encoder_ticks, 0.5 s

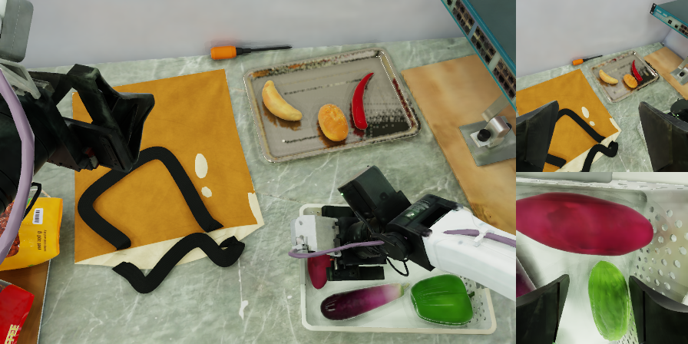R joints 33 89 48 -30 -9 -56, 258 -144 33, 20 31 -93, 98 -5 20, 66. L joints -21 65 93 -37 5 -6, 304 171 457, 90 -42 -15, -40 -91 11, 88. Camera 21 38 804, 46 -3 -89, -8 -100 -1
2424,3065,2599,1704,1947,1416,66,1809,2793,3107,1623,2100,1975,88

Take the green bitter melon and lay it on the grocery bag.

2421,3077,2600,1712,1959,1421,66,1809,2793,3107,1623,2100,1975,88
